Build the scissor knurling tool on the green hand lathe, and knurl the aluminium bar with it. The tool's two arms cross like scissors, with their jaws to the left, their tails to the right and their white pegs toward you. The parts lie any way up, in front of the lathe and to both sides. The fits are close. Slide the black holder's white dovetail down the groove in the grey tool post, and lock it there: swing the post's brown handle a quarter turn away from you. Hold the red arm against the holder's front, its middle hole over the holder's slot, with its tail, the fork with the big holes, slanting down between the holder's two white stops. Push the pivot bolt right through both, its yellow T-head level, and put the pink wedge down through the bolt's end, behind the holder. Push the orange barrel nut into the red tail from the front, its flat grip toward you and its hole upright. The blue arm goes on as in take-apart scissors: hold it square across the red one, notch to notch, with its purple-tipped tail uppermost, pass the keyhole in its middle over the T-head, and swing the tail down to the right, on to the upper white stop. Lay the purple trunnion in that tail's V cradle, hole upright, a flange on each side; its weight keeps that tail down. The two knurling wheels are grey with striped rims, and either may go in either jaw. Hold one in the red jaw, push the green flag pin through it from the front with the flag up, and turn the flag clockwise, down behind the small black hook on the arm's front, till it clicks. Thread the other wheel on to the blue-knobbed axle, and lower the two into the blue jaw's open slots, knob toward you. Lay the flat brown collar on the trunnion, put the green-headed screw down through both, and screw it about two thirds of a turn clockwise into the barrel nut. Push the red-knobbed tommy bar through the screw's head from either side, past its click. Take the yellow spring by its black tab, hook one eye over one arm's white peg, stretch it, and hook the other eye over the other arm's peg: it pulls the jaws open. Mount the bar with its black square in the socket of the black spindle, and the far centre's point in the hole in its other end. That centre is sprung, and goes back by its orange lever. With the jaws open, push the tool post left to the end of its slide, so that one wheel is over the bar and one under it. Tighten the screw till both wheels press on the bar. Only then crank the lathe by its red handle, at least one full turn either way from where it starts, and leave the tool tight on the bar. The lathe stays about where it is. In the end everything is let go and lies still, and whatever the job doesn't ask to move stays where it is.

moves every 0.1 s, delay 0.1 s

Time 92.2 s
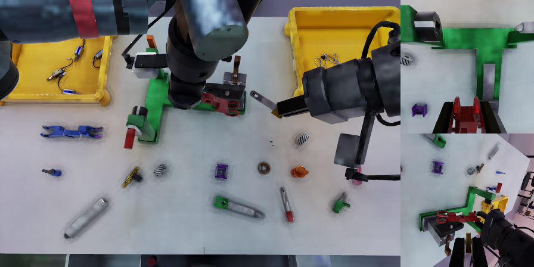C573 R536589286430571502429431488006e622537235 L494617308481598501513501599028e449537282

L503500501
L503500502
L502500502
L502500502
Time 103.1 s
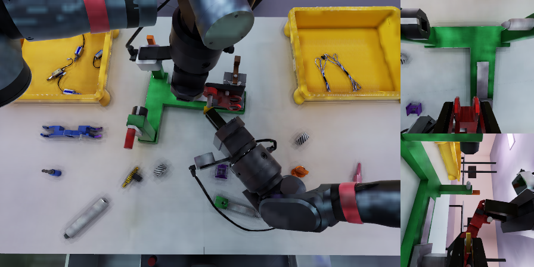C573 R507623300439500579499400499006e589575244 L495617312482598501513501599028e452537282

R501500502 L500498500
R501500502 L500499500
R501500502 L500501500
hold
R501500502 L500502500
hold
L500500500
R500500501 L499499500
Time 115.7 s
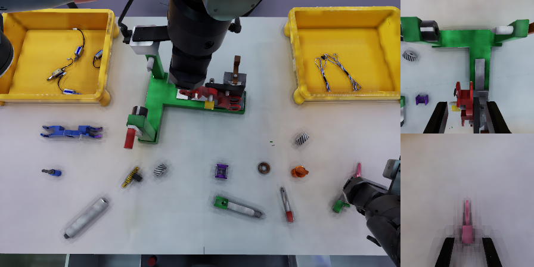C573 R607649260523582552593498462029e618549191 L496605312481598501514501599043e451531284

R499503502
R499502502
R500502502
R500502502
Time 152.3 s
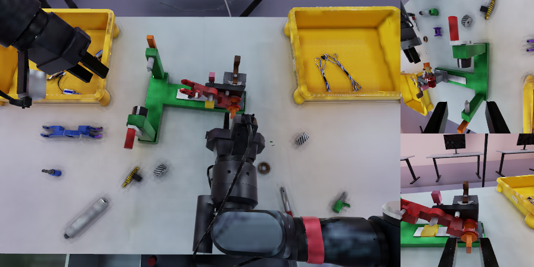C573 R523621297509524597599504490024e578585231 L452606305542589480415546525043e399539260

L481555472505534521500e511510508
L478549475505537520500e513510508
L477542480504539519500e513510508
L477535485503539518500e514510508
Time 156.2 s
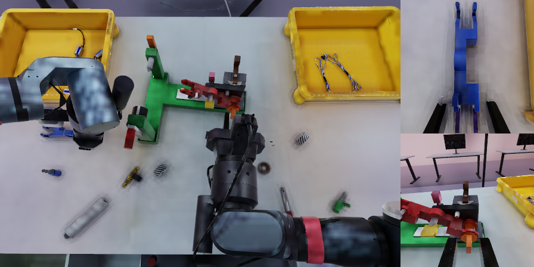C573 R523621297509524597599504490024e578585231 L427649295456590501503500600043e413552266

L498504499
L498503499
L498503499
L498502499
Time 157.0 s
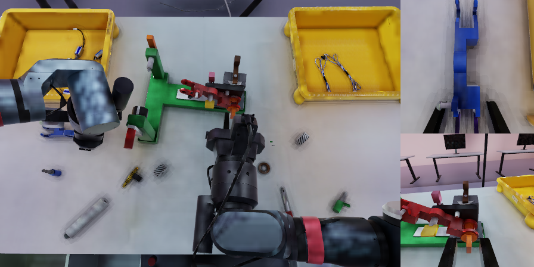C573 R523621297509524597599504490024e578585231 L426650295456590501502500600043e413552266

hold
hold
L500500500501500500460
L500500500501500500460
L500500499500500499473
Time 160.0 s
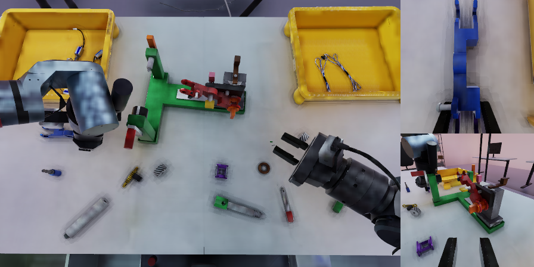C573 R546622281421519558559500581024e618550233 L426650295456590502502499600028e413552266

hold
hold
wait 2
L500487500
L500475500
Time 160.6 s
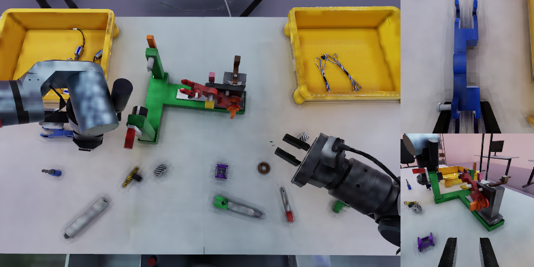C573 R546622280420520557558499581024e619549233 L426649294456590501503500600028e412551266

L499468514
L499468524
L499467527
L499467525
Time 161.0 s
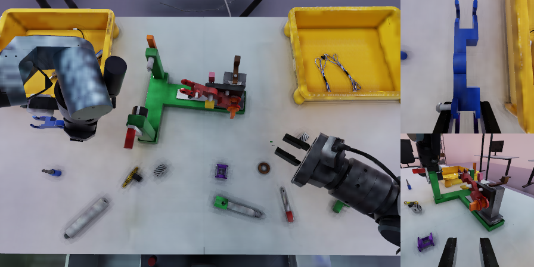C573 R546622280420520557558499581024e619549233 L426638299456590501503500600028e410545268

L498480516
L498493508
L497499502
L497499502
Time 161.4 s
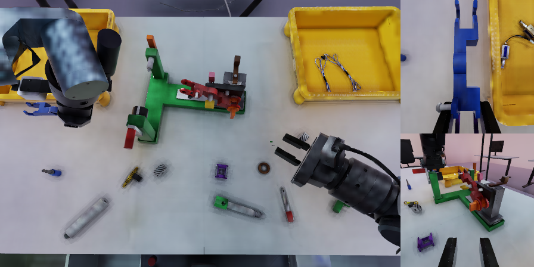C573 R546622281420520557558499581024e619549233 L427631304456590502503500600028e410542269

L497499501
L498499501
L498499501
hold
hold
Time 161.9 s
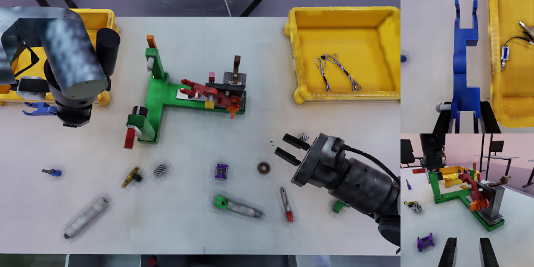C573 R546622281420520557558499581024e619549233 L426631304456590501503500600028e410541269

L513495502499503496490e501499501
L546482502495512488490e505496505
L582462500492524480490e509492509
L601445497492534476490e512490511
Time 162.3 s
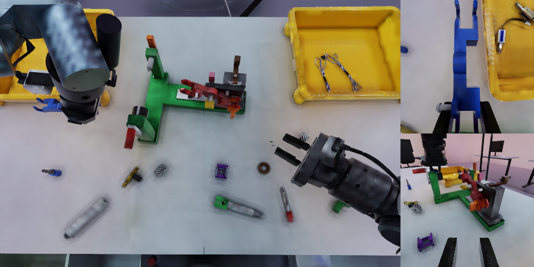C573 R546622281420520557558499581024e619549233 L443623304471596501521506598028e412540271

L596436490494537476490e513490511
L576441485497534480490e510491508
L546460488500523488490e506494505
L518484494501509496490e503498502
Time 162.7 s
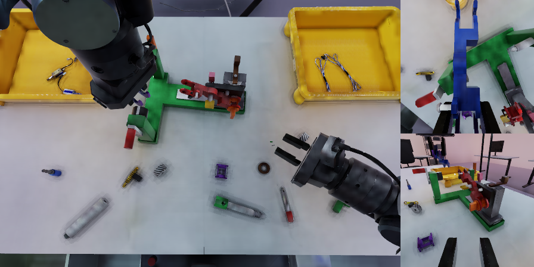C573 R546622281420520557558499581024e619549233 L472602301497600502561500579028e415536274

L504497497
L502500498
L502500498
L502500498
L502500498
hold
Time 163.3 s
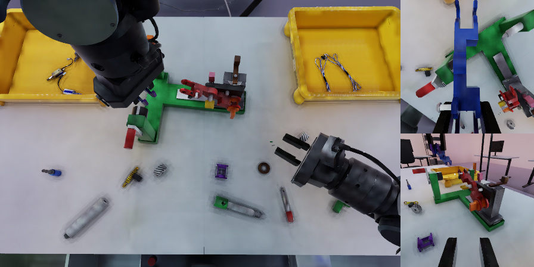C573 R546622281420520557558499581024e619549233 L475600300499600502564499577028e416536274

hold
hold
L508500499499497496490e501505499
L529500497496489487490e504517497
L550498495493479478490e508530494
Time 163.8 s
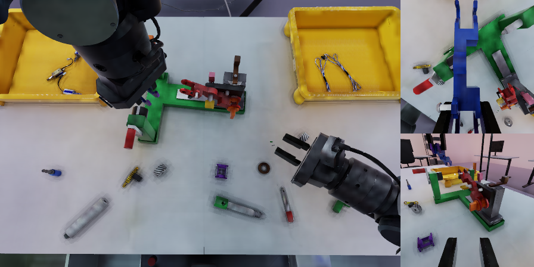C573 R546622281420520557558499581024e619549233 L479600299504600501561496579028e416538274

L559493495489472473490e510539490
L555489499486470472490e510540486
L542488503485473475490e508535485
L524491503489482484490e504523489
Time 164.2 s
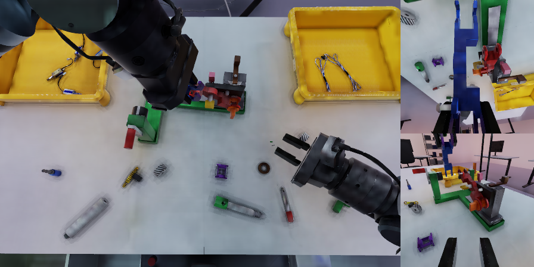C573 R546622281420520557558499581024e619549233 L501596298542591495523494597028e420552271

L508497502495493494490e502509495
hold
hold
hold
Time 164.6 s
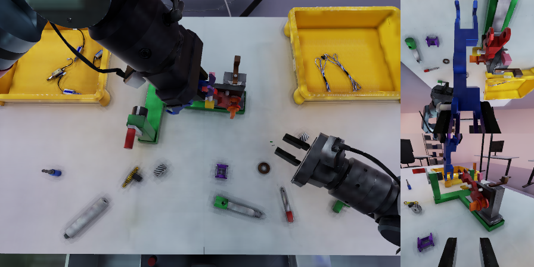C573 R546622281420520557558499581024e619549233 L505594299550586494512499599028e421557268

hold
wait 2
L512520501500499499490e509511497
L534557499e528528492
L538567490e534531490
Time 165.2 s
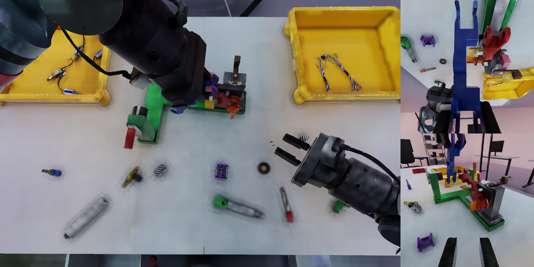C573 R546622281420520557558499581024e619549233 L509601300552586496511498599028e423559267

L521536488e519516494
L505507497
hold
hold
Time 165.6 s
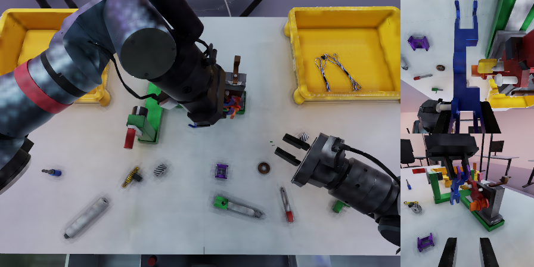C573 R546622281420520557558499581024e619549233 L517614297552585494511500599028e431566265

hold
L500500502
L500500503
L501500503
L502499502
L502499502500501501490
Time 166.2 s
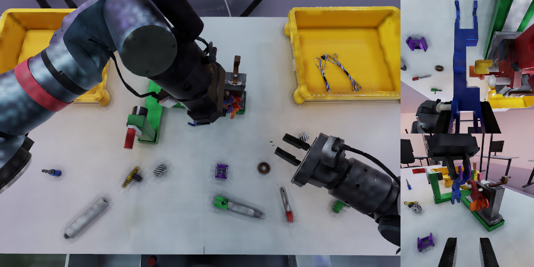C573 R546622281420520557558499581024e619549233 L517614298551586495511500599028e431566266

L502500502
L502500501
L501500500
L501500501
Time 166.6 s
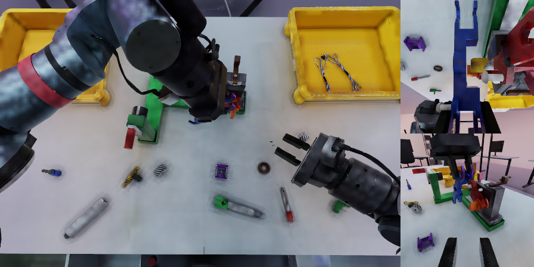C573 R546622281420520557558499581024e619549233 L517613299551586495512499599028e432565266

L502500501
L502499501
L501500501
L500500501
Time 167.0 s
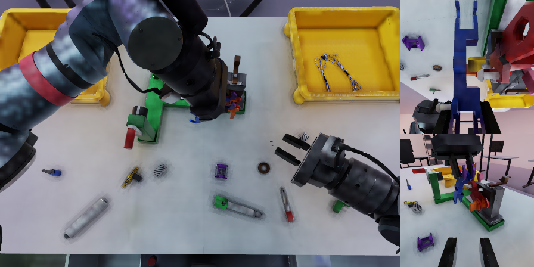C573 R546622281420520557558499581024e619549233 L517613300550586494512499599028e433565267

L501500502
L501499502
L501499502
L501499502
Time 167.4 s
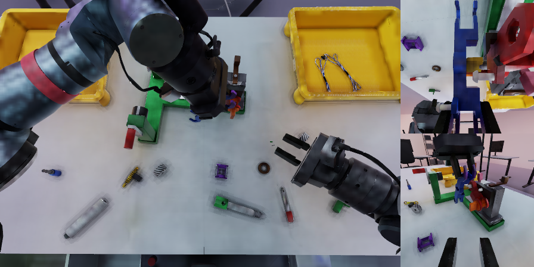C573 R546622281420520557558499581024e619549233 L518613301550586494512500599028e433564267

L501500502
L500500502
L500499503
L500499503
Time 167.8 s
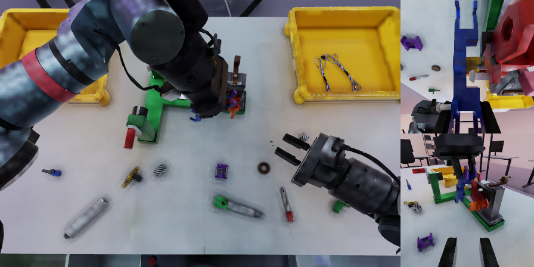C573 R546622281420520557558499581024e619549233 L518613302550586494512500599028e434564268

L500500504
L501500503
L501500503
L501500502
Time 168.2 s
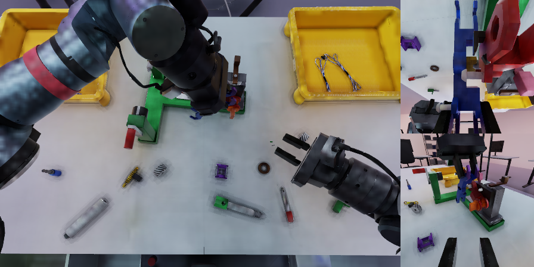C573 R546622281420520557558499581024e619549233 L518613303550586494512500599028e434564268

L500499502
L500499503
L501500503
L501500503
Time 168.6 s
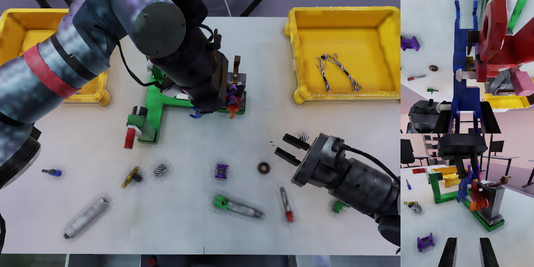C573 R546622281420520557558499581024e619549233 L518613304550586494512500599028e435564268

L501499503
L500500503
L501500502
L501499502
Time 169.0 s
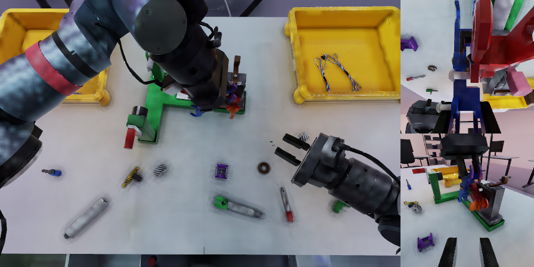C573 R546622281420520557558499581024e619549233 L518613305550586494512500599028e436563269

L501499503
L501500503
L501500502
L500499502
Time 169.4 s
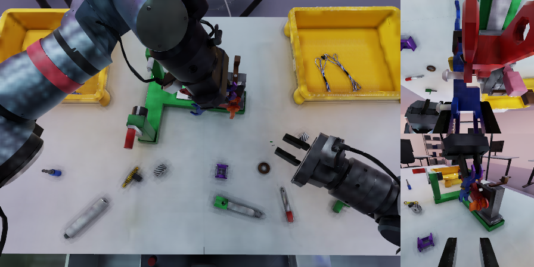C573 R546622281420520557558499581024e619549233 L518613306550586494512500599028e436563269

L500499503
L501500503
L501500503
L501499503
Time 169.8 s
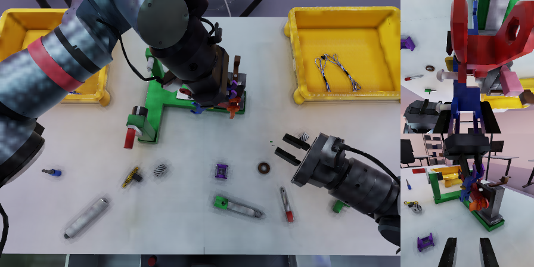C573 R546622281420520557558499581024e619549233 L518613307550586494512500599028e437563270

L500499502
L500499502
L501500503
L501500503
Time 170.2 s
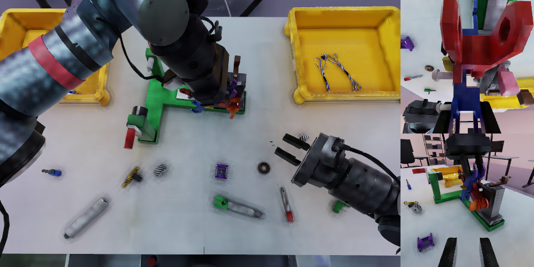C573 R546622281420520557558499581024e619549233 L518613308550586494512500599028e437562270

L501499503
L501499503
L500499503
L500500502
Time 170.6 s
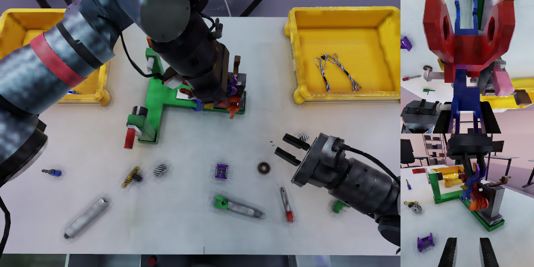C573 R546622281420520557558499581024e619549233 L518613309550586494512500599028e438562270

L501500503
L501499503
L500499502
L500499502
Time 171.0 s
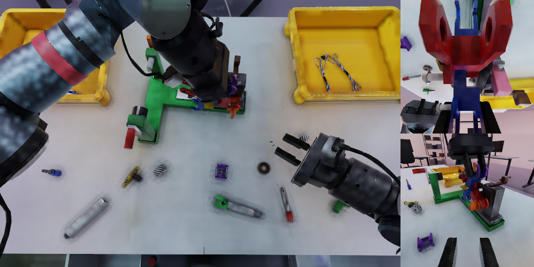C573 R546622281420520557558499581024e619549233 L519613309550586494512500599028e438562271

L500499502
L500499502
L500499502
L500499502
L500499502
L500499502
L500499502
L500499501
L500499500
L501500500501500501490
L502501500501500503490
L502501500502500505490
L502501500501500505490
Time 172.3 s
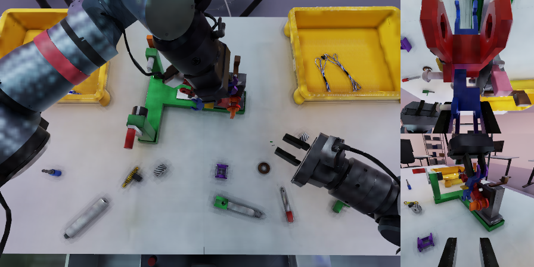C573 R546622281420520557558499581024e619549233 L519614309548588494512500599028e439561271

L502501500501501505490
L502501501501500505490
L502501501501500504490
L502501500501500504490
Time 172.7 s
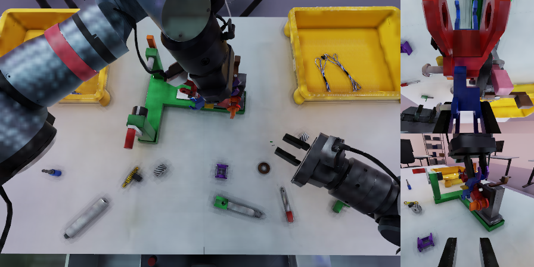C573 R546622281420520557558499581024e619549233 L520614309541591495512500599028e443559273

L502502500501500505490
L502502501501500505490
L502501501501500504490
L502501501501500504490
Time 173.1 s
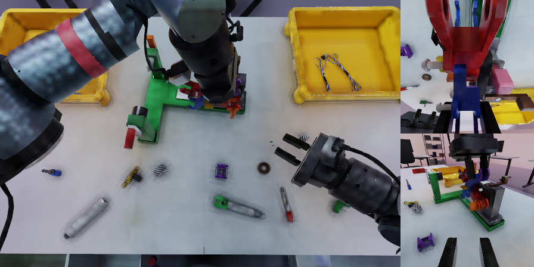C573 R546622281420520557558499581024e619549233 L520615309535594496512500599028e446558274

L502502500501500505490
L502501500501500504490
L501501501501500504490
L501502501501500505490
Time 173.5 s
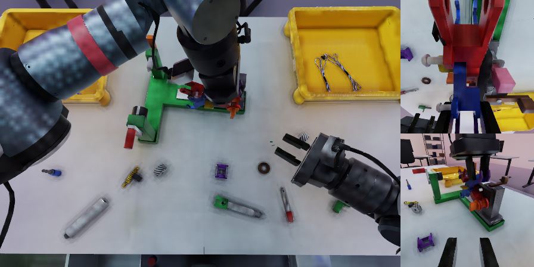C573 R546622281420520557558499581024e619549233 L521616309530595497512500599028e449557274

L502502501501500505490
L502502501501500505490
L501502501501500505490
L501502501501500505490
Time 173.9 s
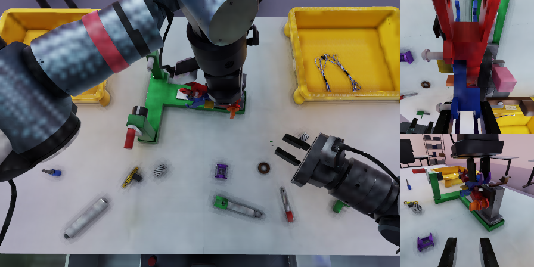C573 R546622281420520557558499581024e619549233 L521617309523597497512500599028e453555275

L501501501501500504490
L501501501501500504490
L501502501501500504490
L502502501501500505490
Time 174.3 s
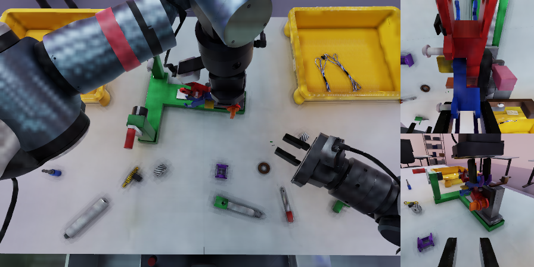C573 R546622281420520557558499581024e619549233 L521617309516599498512500599028e457553276

L502502501501500505490
L501502501501500505490e509490503
L501502501501500505490e509490503
L501502501501501504490
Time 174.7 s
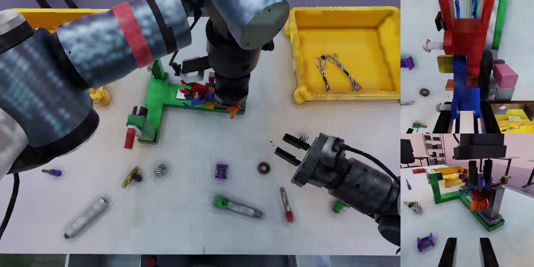C573 R546622281420520557558499581024e619549233 L522618309509600498512500599028e461551276

hold
hold
hold
hold
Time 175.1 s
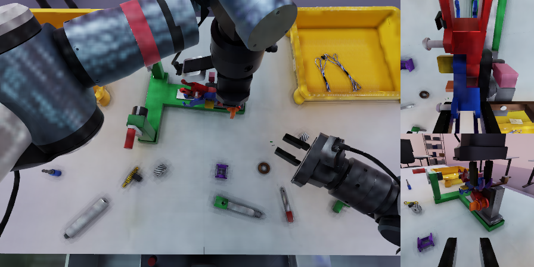C573 R546622281420520557558499581024e619549233 L522618309507600499512501599028e463550276

L500500501501500500514
L500500501501500500506
hold
hold
hold
